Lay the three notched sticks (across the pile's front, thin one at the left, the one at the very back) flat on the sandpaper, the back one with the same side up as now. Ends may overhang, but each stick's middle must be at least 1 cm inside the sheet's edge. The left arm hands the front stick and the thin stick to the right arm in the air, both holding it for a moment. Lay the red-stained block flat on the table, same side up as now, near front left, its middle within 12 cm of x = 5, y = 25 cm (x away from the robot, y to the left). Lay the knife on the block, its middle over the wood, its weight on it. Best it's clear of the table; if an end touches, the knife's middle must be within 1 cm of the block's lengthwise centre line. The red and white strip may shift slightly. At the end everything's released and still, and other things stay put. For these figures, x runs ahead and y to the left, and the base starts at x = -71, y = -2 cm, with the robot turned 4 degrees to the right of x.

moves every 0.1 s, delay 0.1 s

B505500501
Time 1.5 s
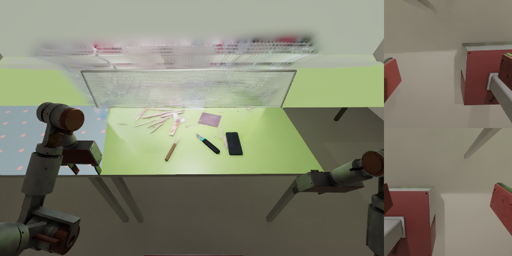C544 R606668331499597525600502497085e620654260 L392666353498600496600502498084e386642295 E500545

R503501499 L502499502 B510499501
R503501499 L502499502 B515499501
R501501499 B518499502
B519499502
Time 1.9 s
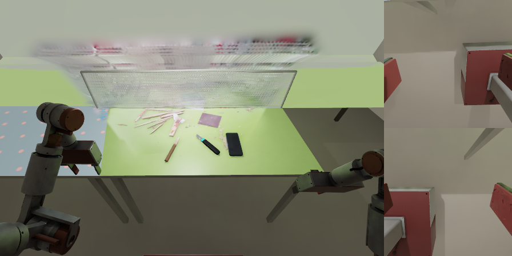C544 R606668332499597525600502497085e620655260 L392666354498600496600502498084e385642295 E500545

R502501499 B520498502
B520498502
B520498502
B520497502
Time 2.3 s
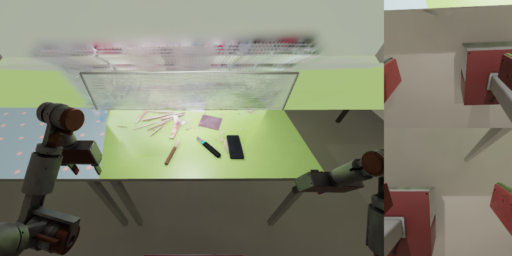C545 R608664329499597525600502497085e623651257 L395663351498600496600502498084e388639293 E500545

B520497502
B520497502
B520497502
B519498502
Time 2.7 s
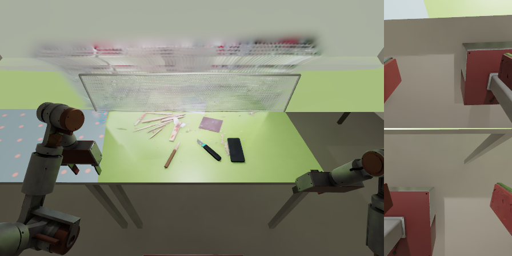C545 R604666331499597525600501498085e619652259 L391664352498600496600502498084e384640293 E500545

B519498502
B519498502
B520497501
B520497501
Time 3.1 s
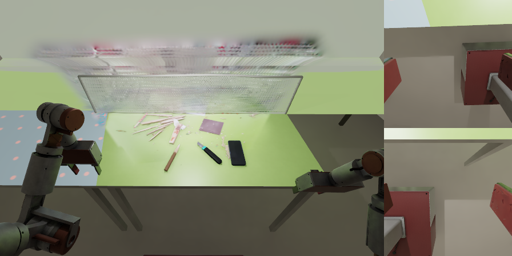C545 R602666335499597525600501499085e618653264 L389665354498600496600502500084e383641295 E500545

B520497502
B520497502
B520498502
B520498502
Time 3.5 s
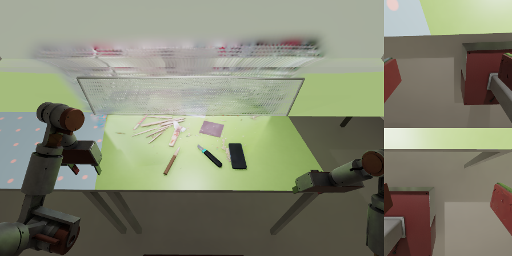C546 R607664331499597525600501499085e623651259 L394663350498600496600502500084e388639291 E500545

B520498502
B520497502
B519497502
B519497502
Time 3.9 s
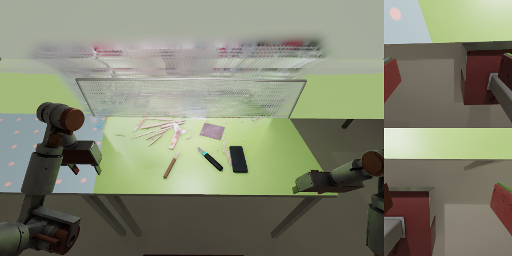C544 R608663333499597525600501497085e622649261 L395661354498600496600502498084e388637296 E500545

B519497502
B520498502
B520498502
B520498502
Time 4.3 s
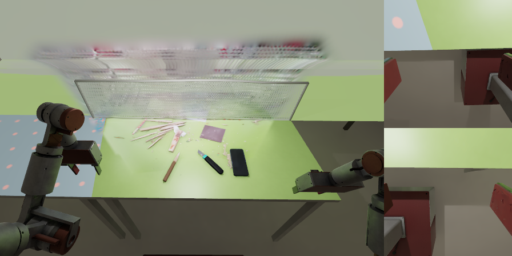C545 R607667331499597525600501499085e622653259 L394665350498600496600502499084e388641291 E500545

B520497502
B520497502
B520497502
B520497502
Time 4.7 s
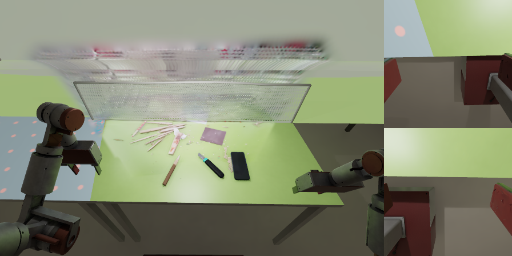C545 R608665331499597525600501498085e623651259 L395663351498600496600502499084e388639293 E500545

B520497502
B519498502
B519498502
B519498502
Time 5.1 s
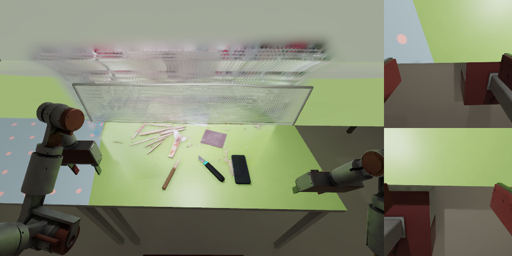C545 R609670332499597525600501498085e624656260 L396668351498600496600502499084e390644293 E500545

B520497502
B520497501
B520497501
B520497502
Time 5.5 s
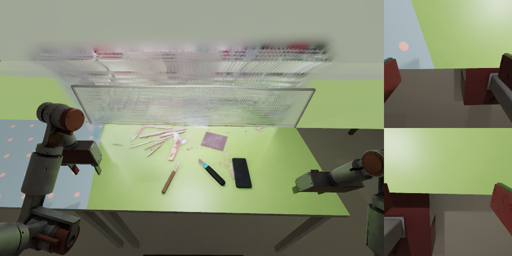C545 R607666333499597525600501499085e623652261 L394664352498600496600502500084e388640293 E500545

B520498502
B520498502
B520498502
B519497502
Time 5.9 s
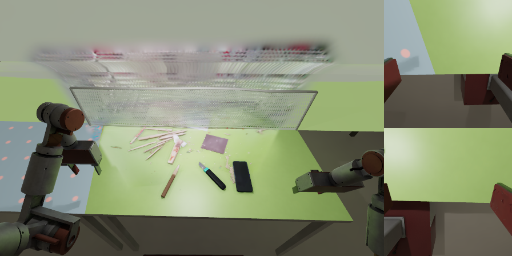C544 R607664333499597525600501499085e622650261 L393662351498600496600502500084e387638292 E500545

B519497502
B519497502
B520497502
B520498502
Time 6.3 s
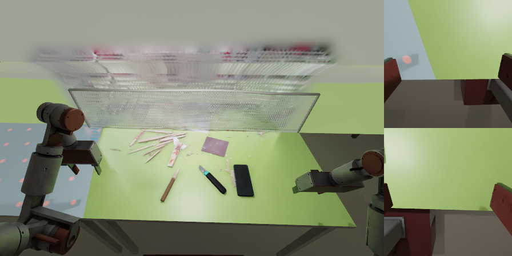C545 R606670332499597525600501499085e621656260 L392668350498600496600502500084e386644292 E500545

B520498502
B520498502
B520497502
B520497502
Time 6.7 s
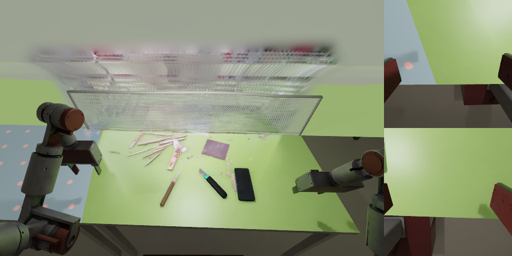C545 R604665332499597525600501498085e619651260 L390663352498600496600502499084e384639293 E500545

B520497502
B519497502
B519498502
B519498501
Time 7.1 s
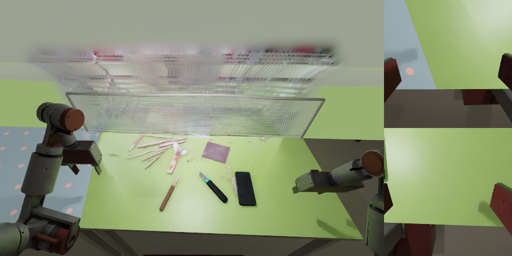C545 R607667330499597525600501498085e622653258 L394665350498600496600502499084e387641292 E500545

B520498502
B520498502
B520497502
B520497502
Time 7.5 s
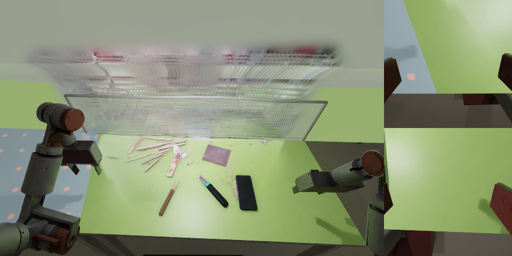C545 R606667329499597525600501498085e621653257 L393665349498600496600502499084e386641290 E500545

B520497502
B520497502
B520498502
B519498502
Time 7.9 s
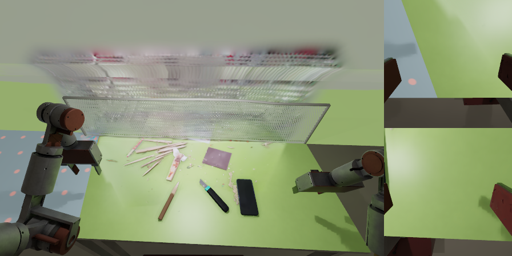C545 R607665331499597525600501499085e623651260 L394663350498600496600502500084e388639291 E500545

B519498502
B519498502
B520498502
B520497502
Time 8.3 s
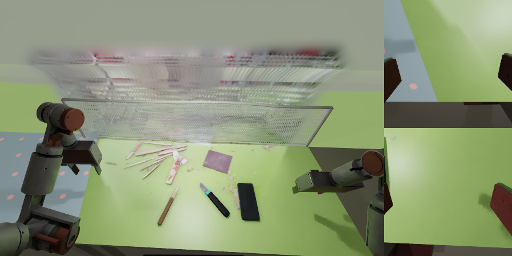C545 R605669332499597525600501498085e620655260 L391667352498600496600502499084e385643293 E500545

B520497502
B520497502
B520498502
B520498501
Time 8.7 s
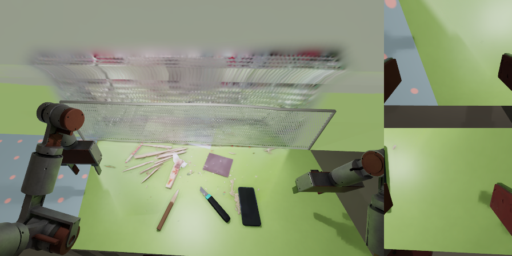C545 R608666332499597525600501499085e623652260 L394664351498600496600502499084e388640292 E500545

B520498501
B519498502
B519498502
B519498502
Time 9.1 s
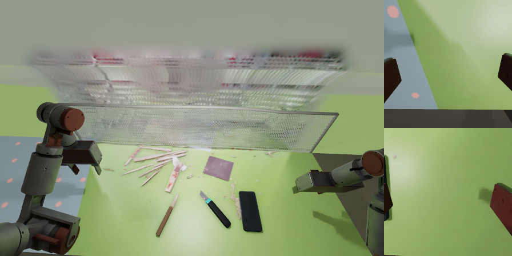C545 R607665330499597525600501498085e621651258 L393663351498600496600502499084e387639292 E500545

B520498502
B520497502
B520497502
B520497502
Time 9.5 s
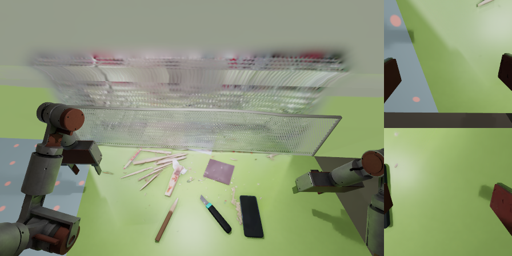C545 R608663333499597525600501499085e623649261 L394661352498600496600502499084e388637293 E500545

B520498502
B520498502
B520498502
B519498502
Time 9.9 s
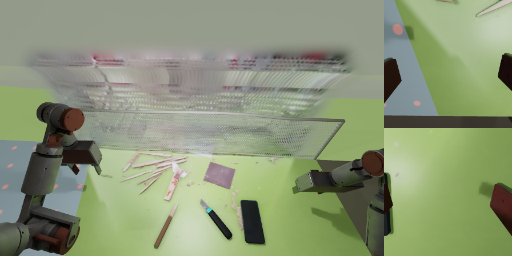C545 R601666327499597525600501498085e616652255 L388664347498600496600502499084e381640288 E500545

B519498502
B514498501
B510498501
B505499500
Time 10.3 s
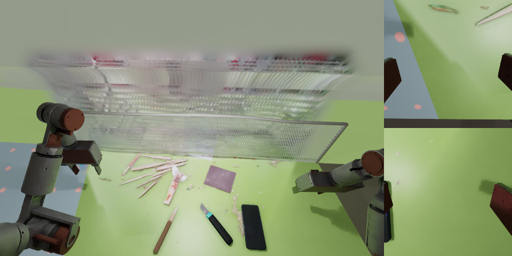C545 R609667331499597525600501500085e625653258 L395665347498600496600502500084e390641288 E500545

hold
hold
hold
L505502502e502500500
L522508509502503500500e507501501
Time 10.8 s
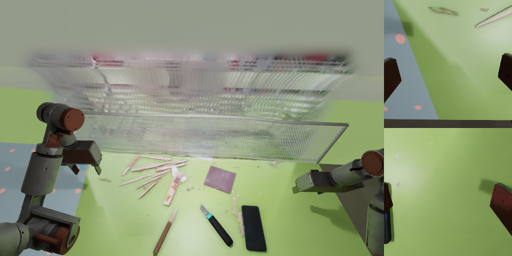C545 R609667330499597525600501500085e625653258 L396666347498600496600502500084e390641288 E500545

L543516516503506501500e513502501
L563522519504508501500e520501503
L580526518506509500500e525502502
L593528513507511499500e528502502
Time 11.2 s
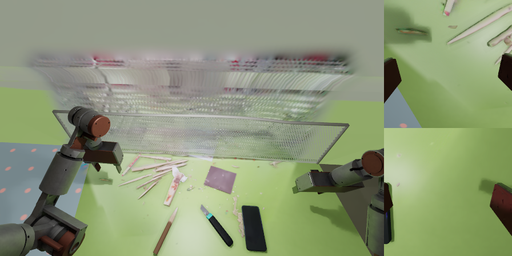C545 R609667330499597525600501500085e625653258 L417673354497600502600503491084e397642289 E500545

L599528505507512498500e530501502
L600524497508512498500e530500501
L593521490508512497500e528500500
L580517486506511496500e525499499
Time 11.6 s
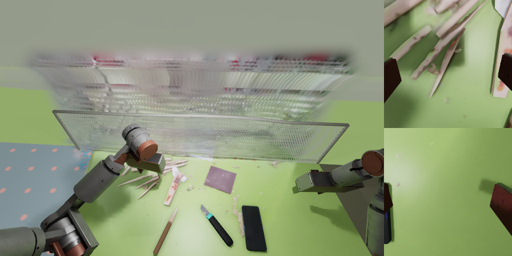C545 R609667330499597525600501500085e625653258 L464685356503599515596502473084e410642290 E500545

L560512487504507497500e520499499
L536506491503504498500e512499500
L513502496e504500500
L502501499
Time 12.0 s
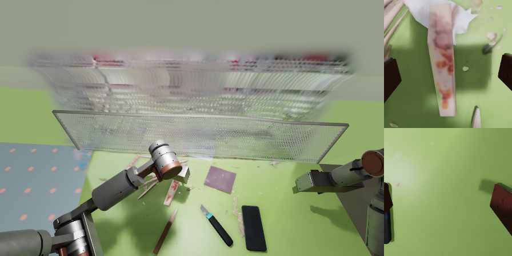C545 R609667330499597525600501500085e625653258 L482689352507598519594500466084e416642290 E500545

hold
hold
hold
L498504500500500500468
L497507500500499501468
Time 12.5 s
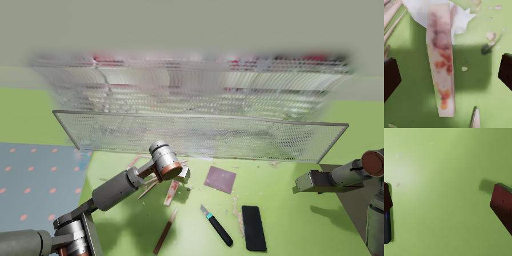C545 R609667330499597525600501500085e625653258 L482689352507598519594500466075e416642289 E500545

L497506500500499501485
L498505500
L498506500
L497507500
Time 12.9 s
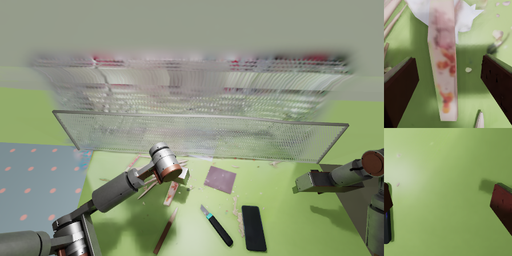C545 R609667330499597525600501500085e625653258 L480692352506598519594500467053e415643289 E500545

L497506500500499500500
L498505500
L499505500
L499505500
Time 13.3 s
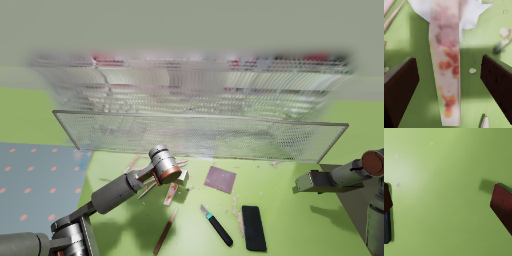C545 R609667330499597525600501500085e625653258 L480694352506598520595501468052e414643288 E500545

L499504500
L499504500
L499504500
L500502500
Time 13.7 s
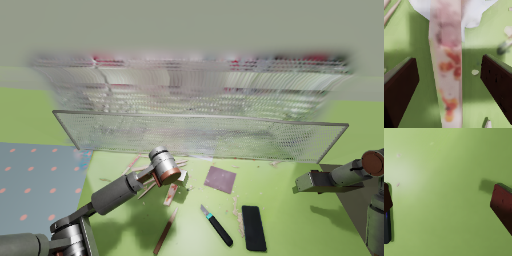C545 R609667330499597525600501500085e625653258 L479696352506598520595500468052e414644287 E500545

L500502500
L500503500
L500503500
L500502500
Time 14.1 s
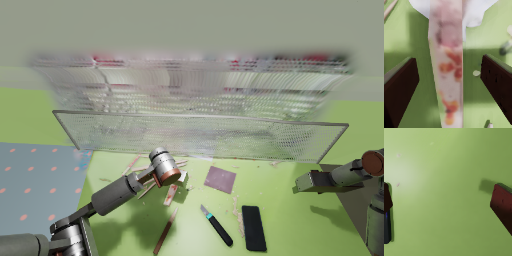C545 R609667330499597525600501500085e625653258 L479697352506598520595500468052e414644287 E500545

L500502500
L500502500
L500502500
L500503500
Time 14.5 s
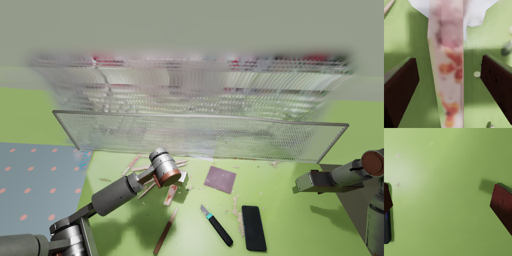C545 R609667330499597525600501500085e625653258 L479698352506598520595500468052e414644287 E500545

L500502500
L499502500
L500503500
L500502500
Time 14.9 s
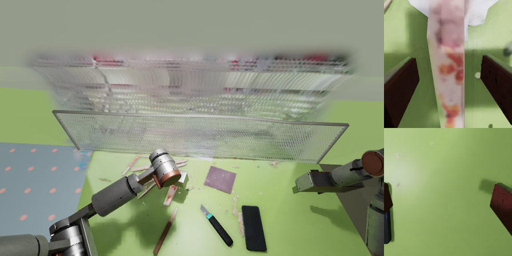C545 R609667330499597525600501500085e625653258 L479699352506598520595500468052e414644286 E500545

hold
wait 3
L500504500
L499508500
L499508500
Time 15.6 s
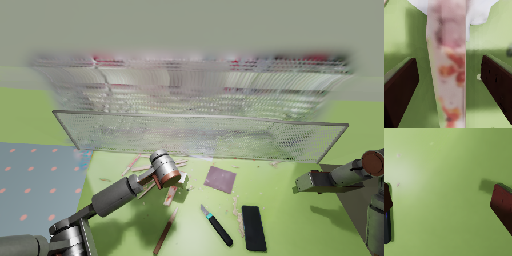C545 R609667330499597525600501500085e625653258 L479701352506598520595500468052e413645286 E500545

L499507500
L500505500
L500504500
L500503500
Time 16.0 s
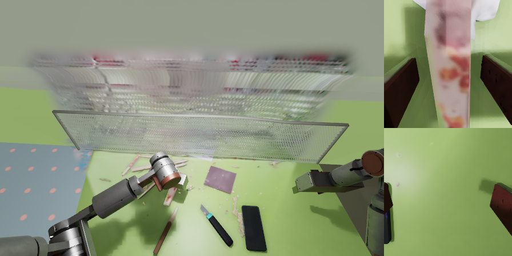C545 R609667330499597525600501500085e625653258 L479704352506598520595500468052e413645285 E500545

hold
hold
hold
L500500500500500500493
L500500500500500500493
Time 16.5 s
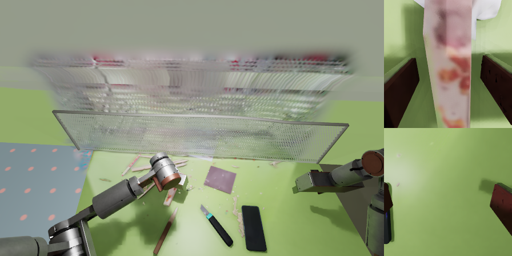C545 R609667330499597525600501500085e625653258 L479704352506598520595500468048e413645285 E500545

L500501500500500500487
L500500500500500500487
L500500500500500500487
L500500500500500500487
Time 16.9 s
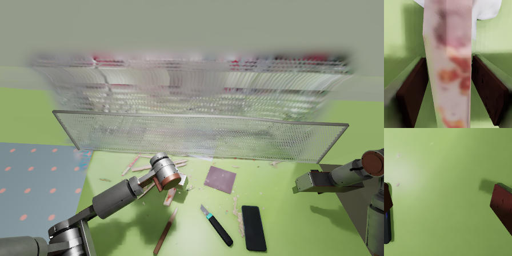C545 R609667330499597525600501500085e625653258 L479704352506598520595500468035e413645285 E500545

L500500500500500500487
L500500500500500500493
L500500500499500500493
L500496500500500500493
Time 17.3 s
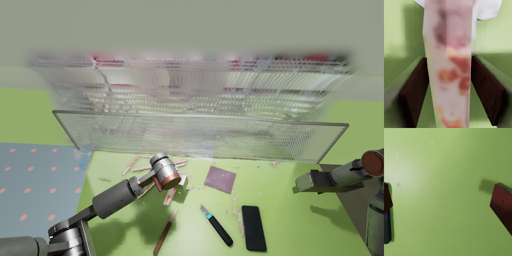C545 R609667330499597525600501500085e625653258 L479704352506598519595500468034e413645285 E500545

L500492500
L500490500
L500487500
L500491500
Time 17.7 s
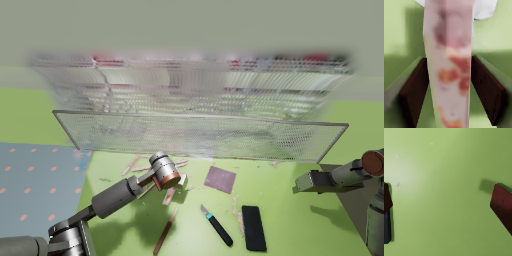C545 R609667330499597525600501500085e625653258 L478701351506598520595501468034e413645286 E500545

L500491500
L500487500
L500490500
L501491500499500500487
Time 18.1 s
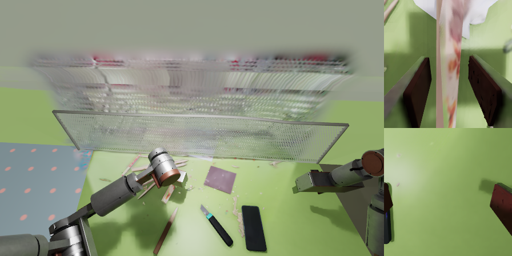C545 R609667330499597525600501500085e625653258 L478697351506598520595501468030e413644287 E500545

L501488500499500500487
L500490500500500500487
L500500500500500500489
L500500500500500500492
